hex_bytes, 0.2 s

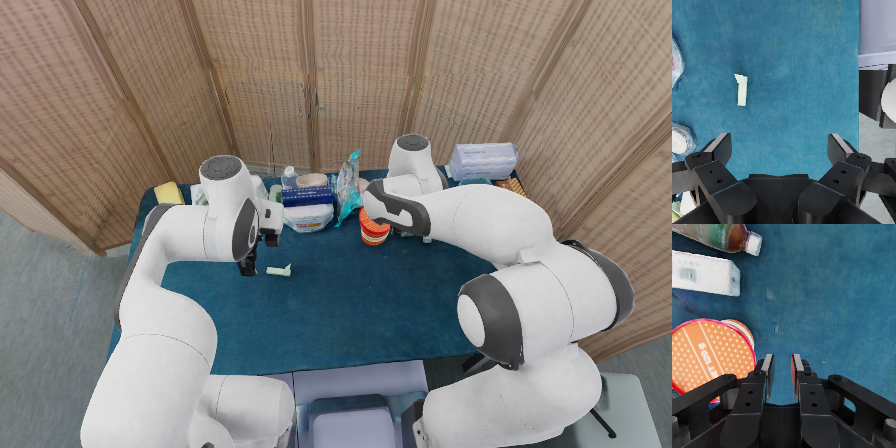R 167 944 589, 1 100 -4, 13 -4 -99, 17. L -196 828 436, 0 100 1, -3 1 -100, 85. Camera 1141, 0 84 54, 100 0 0

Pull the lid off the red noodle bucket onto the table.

7BA7698537FA7FD7F7CCE800800800800800800000
